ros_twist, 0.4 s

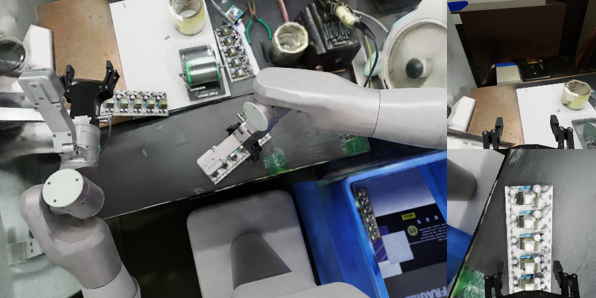R 369 -33 36, -10 19 -98, 90 43 -1, 70. L 561 238 236, 95 -12 -29, -13 -99 -1, 70. Camera 266 38 773, 14 -3 -99, -25 -97 0

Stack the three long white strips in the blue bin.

right_twist: {linear: {x: 0.003, y: 0.000, z: -0.026}, angular: {x: -0.01, y: -0.01, z: 0.00}}
right_gripper: {position: 0.070}
left_twist: {linear: {x: 0.000, y: 0.000, z: 0.000}, angular: {x: 0.00, y: 0.00, z: 0.00}}
left_gripper: {position: 0.070}
